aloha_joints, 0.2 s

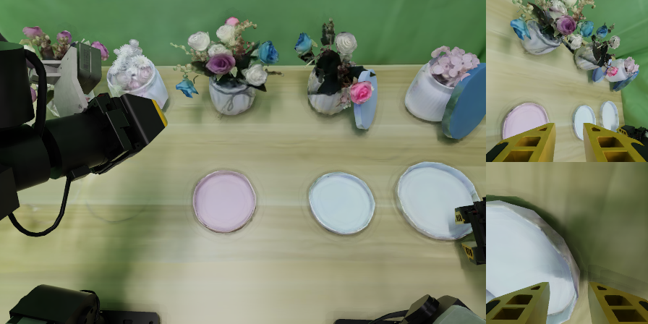R joints -47 72 32 -41 -12 34, 168 -354 31, 27 3 -96, -95 -18 -27, 28. L joints -8 43 42 -37 27 -39, 237 123 223, 64 -54 -54, 1 -71 71, 20. Camera -5 -4 575, 47 3 -88, 3 -100 -1
[-0.140, 0.750, 0.731, -0.641, 0.468, -0.673, 0.21, -0.819, 1.253, 0.563, -0.713, -0.212, 0.595, 0.30]

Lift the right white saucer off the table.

[-0.140, 0.750, 0.731, -0.641, 0.468, -0.673, 0.22, -0.805, 1.269, 0.526, -0.701, -0.205, 0.609, 0.29]
